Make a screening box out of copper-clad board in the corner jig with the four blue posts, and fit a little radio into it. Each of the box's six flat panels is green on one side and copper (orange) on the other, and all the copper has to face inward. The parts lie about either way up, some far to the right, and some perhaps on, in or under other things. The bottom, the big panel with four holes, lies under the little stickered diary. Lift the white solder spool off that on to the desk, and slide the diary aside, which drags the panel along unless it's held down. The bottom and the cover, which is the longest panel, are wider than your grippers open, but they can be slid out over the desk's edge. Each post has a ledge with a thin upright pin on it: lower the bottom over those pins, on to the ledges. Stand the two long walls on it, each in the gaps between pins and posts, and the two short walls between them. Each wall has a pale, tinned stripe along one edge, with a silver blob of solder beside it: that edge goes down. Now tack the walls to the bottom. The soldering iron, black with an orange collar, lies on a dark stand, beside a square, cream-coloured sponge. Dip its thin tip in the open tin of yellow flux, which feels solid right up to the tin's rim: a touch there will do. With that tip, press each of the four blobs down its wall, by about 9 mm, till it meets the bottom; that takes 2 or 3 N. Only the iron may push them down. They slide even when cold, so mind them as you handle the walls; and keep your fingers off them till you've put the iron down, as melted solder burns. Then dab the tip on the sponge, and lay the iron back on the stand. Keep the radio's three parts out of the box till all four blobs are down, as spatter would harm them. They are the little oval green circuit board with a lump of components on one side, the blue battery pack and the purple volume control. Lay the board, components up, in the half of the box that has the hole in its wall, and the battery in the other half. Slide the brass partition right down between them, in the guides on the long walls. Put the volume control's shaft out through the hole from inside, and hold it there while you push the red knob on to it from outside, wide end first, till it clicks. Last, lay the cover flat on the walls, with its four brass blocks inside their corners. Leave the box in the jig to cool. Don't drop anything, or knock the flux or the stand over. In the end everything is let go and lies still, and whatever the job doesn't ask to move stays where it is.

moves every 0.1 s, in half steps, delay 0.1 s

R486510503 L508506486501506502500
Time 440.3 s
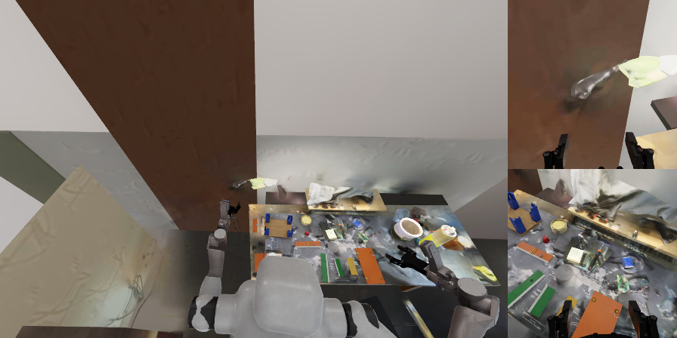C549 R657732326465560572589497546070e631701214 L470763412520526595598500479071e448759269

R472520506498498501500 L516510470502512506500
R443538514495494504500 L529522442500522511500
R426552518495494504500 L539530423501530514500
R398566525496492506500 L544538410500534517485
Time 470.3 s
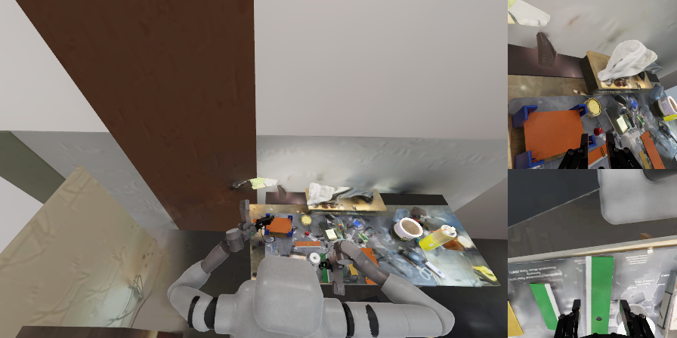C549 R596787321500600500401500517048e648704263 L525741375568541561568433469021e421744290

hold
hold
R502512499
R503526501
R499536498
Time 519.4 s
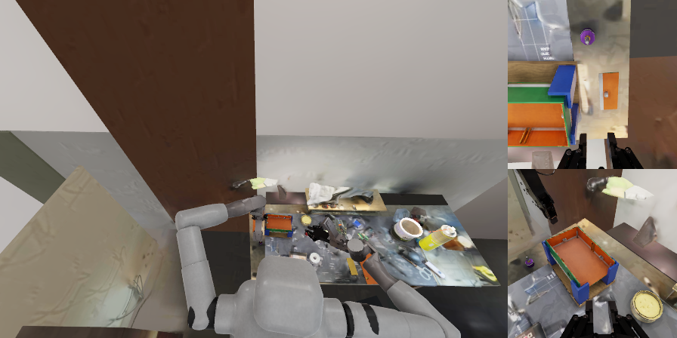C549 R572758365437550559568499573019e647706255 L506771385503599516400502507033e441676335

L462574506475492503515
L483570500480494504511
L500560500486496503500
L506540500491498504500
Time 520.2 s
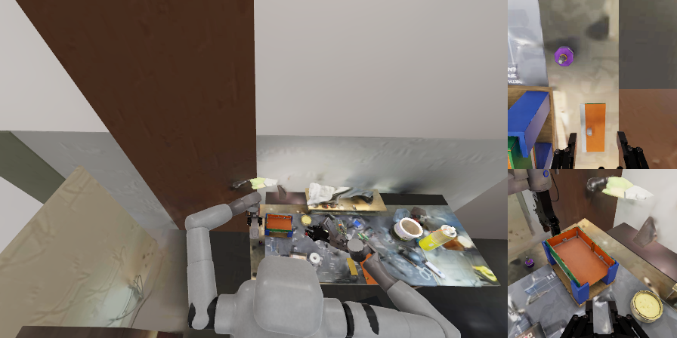C549 R572758365437550559568499573019e647706255 L502788385500600500400500502049e447686338

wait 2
L503514501
L505528502
L504534500
L504534500500502500500
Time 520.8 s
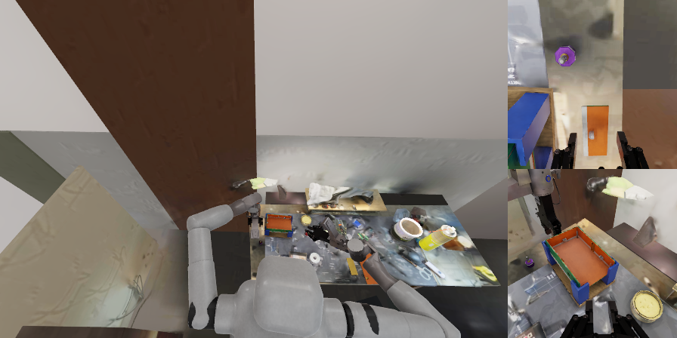C549 R572758365437550559568499573019e647706255 L503792385500600500400500502050e448688338

L501526502
L500518500
L500510500
L500510500
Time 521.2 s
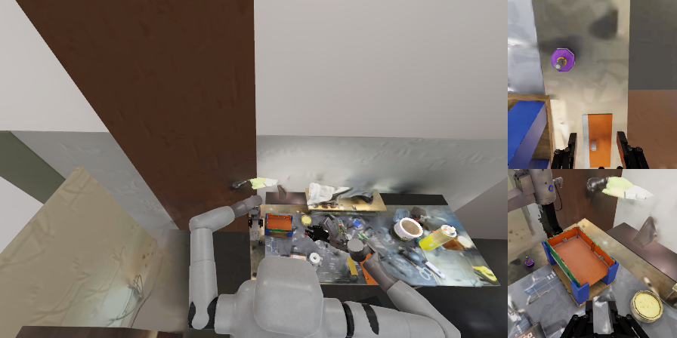C549 R572758365437550559568499573019e647706255 L504796386500600500400500503050e450690339

L498508501
L498508501
L497508499498500501460
L497508497498500501460
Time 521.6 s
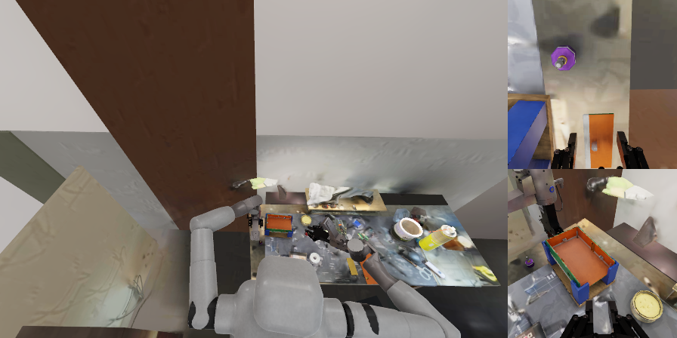C549 R572758365437550559568499573019e647706255 L503796387500600500400500503039e450691339

L500508494498500501462
L502508493500500500466
L502508493500500500466
L502508493497500499466
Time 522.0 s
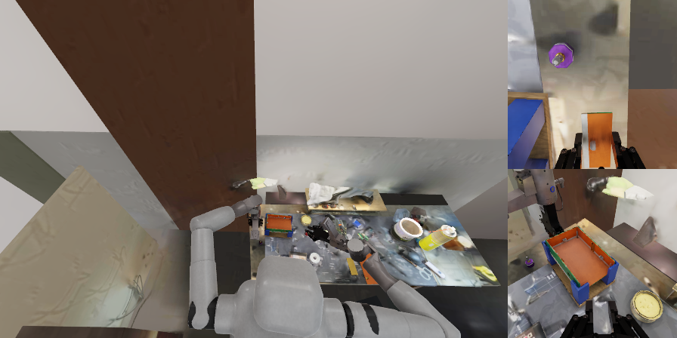C549 R572758365437550559568499573019e647706255 L503796387500600501400500503035e450691339

L502508493
L502508493
L502508493
L502508493
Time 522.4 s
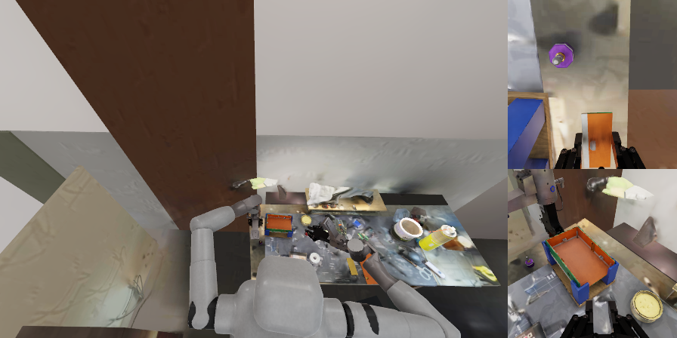C549 R572758365437550559568499573019e647707255 L503796387500600500400500503035e450691339

L502508493
L502508493
L502508493
L502508493
L502508493
L502508493
L502508493
L502508493
L502508493
R484492504504494505500 L502492493
R469486510510490509500 L502476493
R445476524517482517500 L500454496499498496490
R424468532522474524500 L501438502498494494490
R420464538525474525500 L503444501492484484490
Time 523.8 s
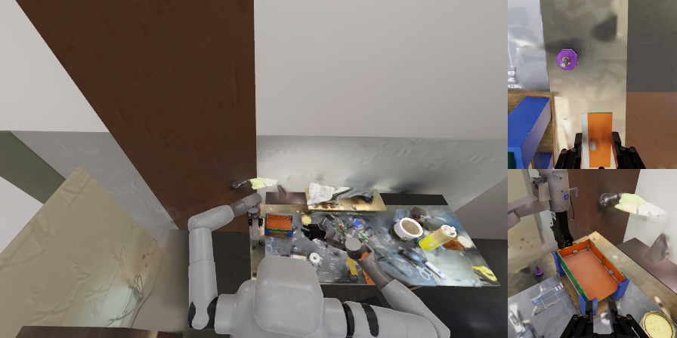C549 R562755368425538554557498582019e643716259 L504789385502600497400502500035e447688338

R425464538523476521500 L506456500486476475490
R439472530517480517500 L502458499479466468490
R450476526514482514500 L504454499474458461490
R467484519510488509500 L502452499473454457490
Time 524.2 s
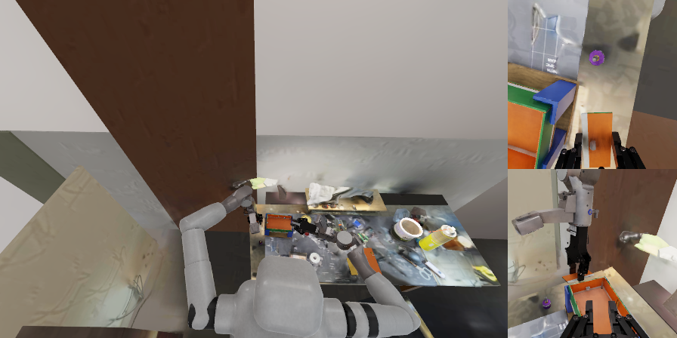C549 R549749373413521545544493589019e636730266 L506779384527595486406523476035e439687336

R480488514507494506500e476526520 L503454497472454455490
R490494506e486516508 L509456496469452454490
R497498503 L512460493467454455490
L514462492467456455490
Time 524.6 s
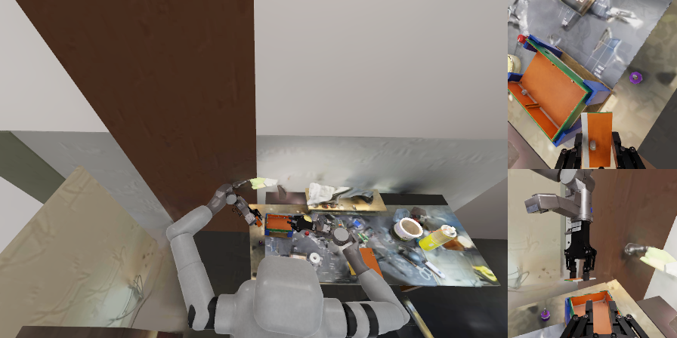C549 R546748374411518543542491590019e632734270 L509770383562576482432541440035e427692330

L517462493465454456490e444544462
L519466493465454456490e447548458
L522464491465456456490
L522468489464458456490
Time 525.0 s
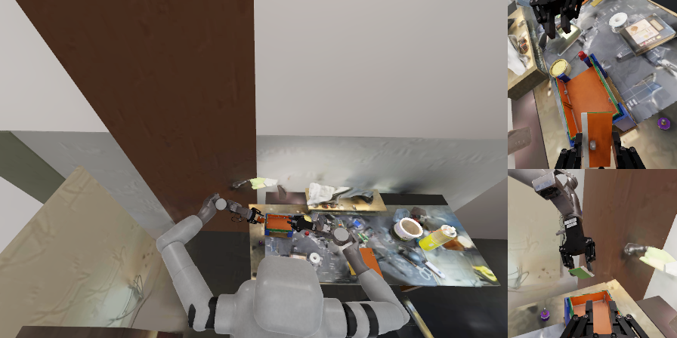C549 R546748374412518543542491590019e632734270 L514761382588548492470539413035e417700323

L523470489463458454490
L523476489461458455490
L525478488462460457490
L528480489462460457490
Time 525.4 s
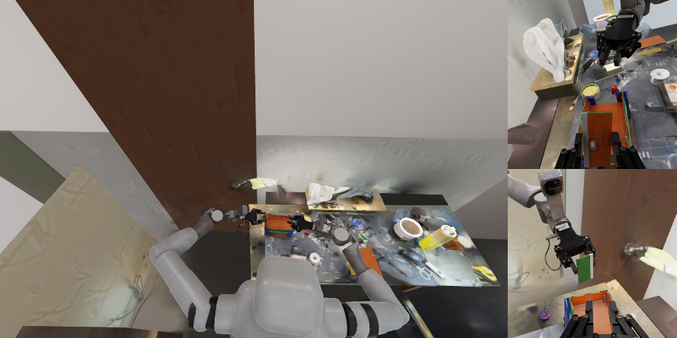C549 R546748374411518543542491590019e632734270 L519755382598517513510517402035e411707315

L529484486461460455490
L529488486461460455490e495554465
L531492486461460455490e503560469
L532492488458460454490
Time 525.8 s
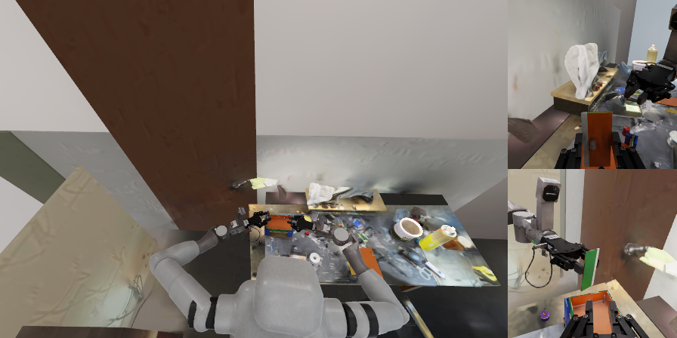C549 R546748374411518543542491590019e632734270 L523751383590493542541483410035e410716310

L535494484458462454490
L535492484459462456490
L535492484459462456490
L533490485462466459490
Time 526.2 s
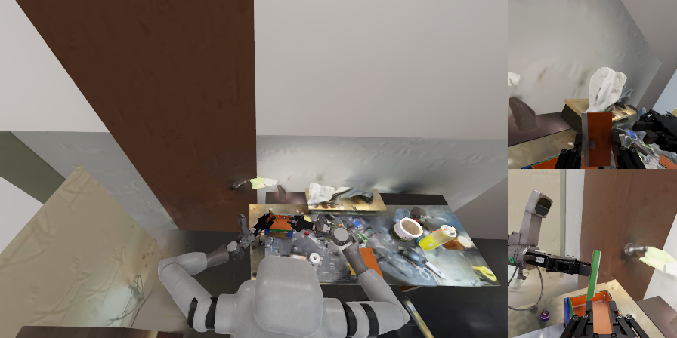C549 R546748374411518543542491590019e632734270 L528750382569484570553445436035e416727307

L531492486466470462490
L524492491470474467490e549558483
L522492491473478470490e548554479
L513494495478482476490
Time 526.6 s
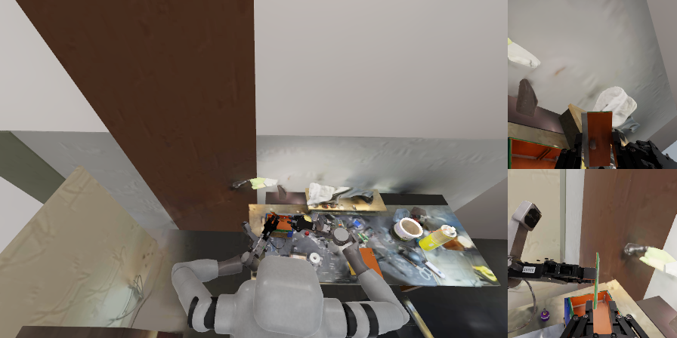C549 R546748374411518543542491590019e632734270 L533750381550488586548421461035e425737305

L513494495484486481490
L508492499490490487490
L507494497493494492490e518524480
L502496499e509518479
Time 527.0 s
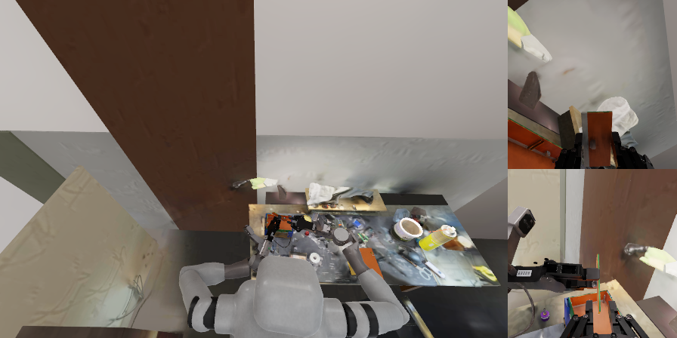C549 R546748374411518543542491590019e632734270 L535749380542491590543414472035e430743303

hold
hold
L502496499
L502496499
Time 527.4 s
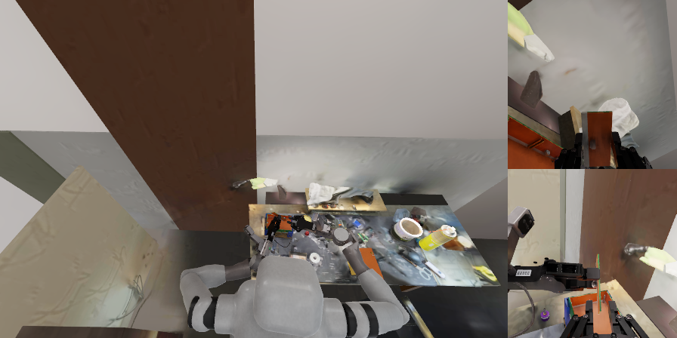C549 R546748374411518543542491590019e632734270 L535749380542492590542413473035e431744301

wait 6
R488502507
R475506514498498501500
R466508518
R466508518498496501500
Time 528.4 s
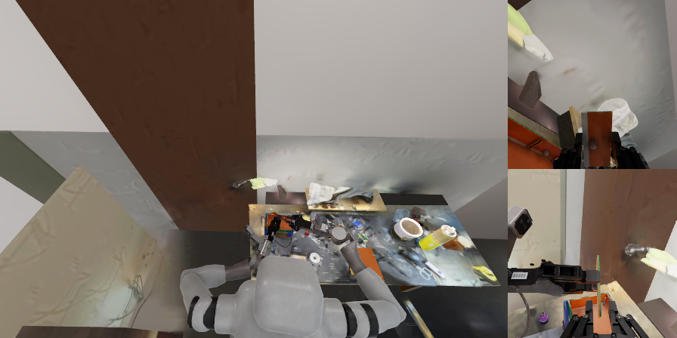C549 R543749377411518542541492591019e630736273 L535749380542492590542413473035e431744301

R469506514
R475506514
R480504510
R483504507
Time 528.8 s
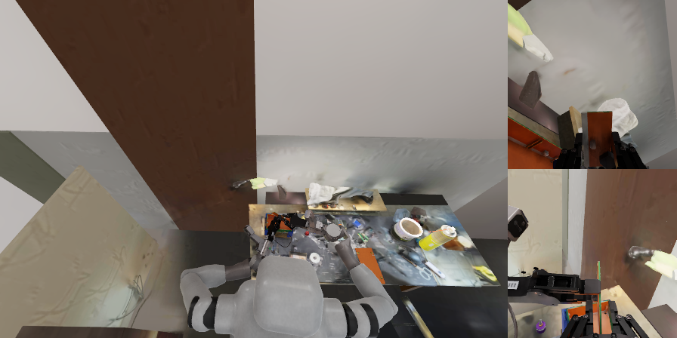C549 R538750379410518541540492591019e627738276 L535749380542492590542413473035e431744301

R491504504500500500481
R496504501498500501481
R500502500498500501490
hold
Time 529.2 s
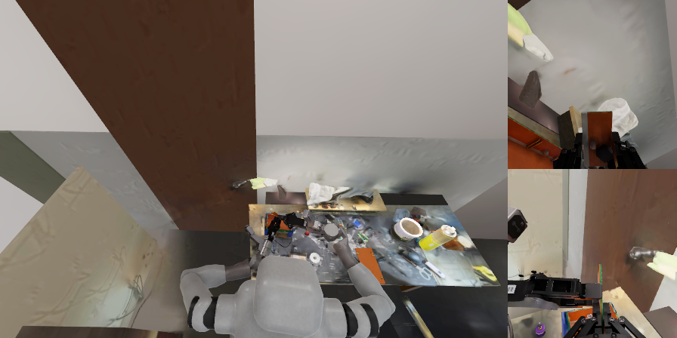C549 R536750380410518540540492591003e626739277 L535749380542492590542413473035e431744301

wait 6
L500500500502500499516
L500500500502500499516
L500500500500500500514
hold
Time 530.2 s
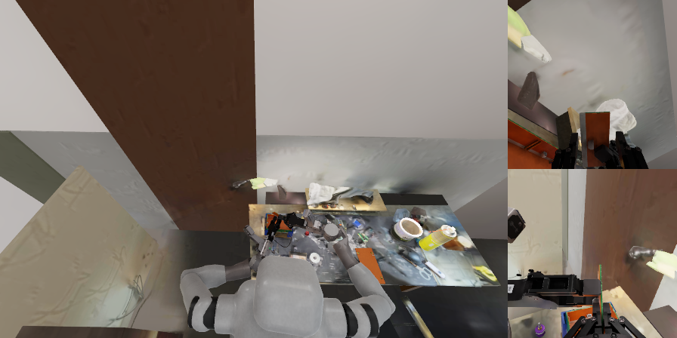C549 R536751380410518541540493591003e626739277 L535749380542491590541413472049e431744301

hold
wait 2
R503502501497508499498 L493502488
R506504504492516497498 L488504475
R512510504485530495498 L480510459499502503500
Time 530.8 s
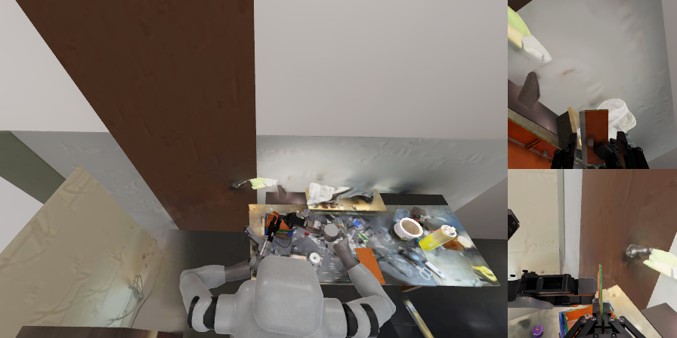C549 R537751381413520546546495589003e626739275 L534748378542491590542413472049e429744299

R517512504483542494498 L474510450500502504500e467504453
R520518501478552494498 L469512465504510516500e451490461
R522522502474560493498 L466516485505516524500
R521520498474564493498 L452510499511522539500
